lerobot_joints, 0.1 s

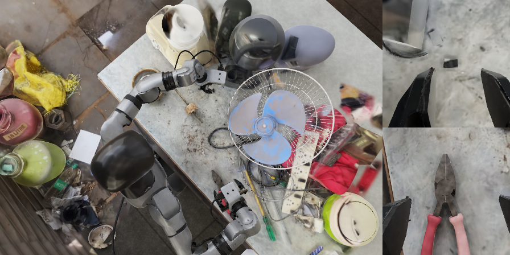R joints 24 -76 -30 -11 31 5 81, 175 -247 73, 13 59 -79, 98 -19 1, 79. L joints -87 33 -50 38 -21 65 -53, 404 76 51, 28 -39 -88, -77 -63 3, 39. Camera 150 -93 938, 9 11 -99, 75 -66 -1
{"right_j1.pos": 24.0, "right_j2.pos": -76.2, "right_j3.pos": -30.3, "right_j4.pos": -11.2, "right_j5.pos": 31.0, "right_j6.pos": 5.3, "right_j7.pos": 81.4, "right_grip.pos": 100, "left_j1.pos": -86.7, "left_j2.pos": 33.4, "left_j3.pos": -50.0, "left_j4.pos": 38.2, "left_j5.pos": -20.9, "left_j6.pos": 65.3, "left_j7.pos": -52.7, "left_grip.pos": 49}

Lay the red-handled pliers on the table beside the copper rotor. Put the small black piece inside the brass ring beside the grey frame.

{"right_j1.pos": 30.1, "right_j2.pos": -77.5, "right_j3.pos": -33.6, "right_j4.pos": -6.9, "right_j5.pos": 32.8, "right_j6.pos": -0.2, "right_j7.pos": 82.3, "right_grip.pos": 100, "left_j1.pos": -86.8, "left_j2.pos": 32.7, "left_j3.pos": -49.2, "left_j4.pos": 38.0, "left_j5.pos": -20.8, "left_j6.pos": 65.3, "left_j7.pos": -51.0, "left_grip.pos": 48}
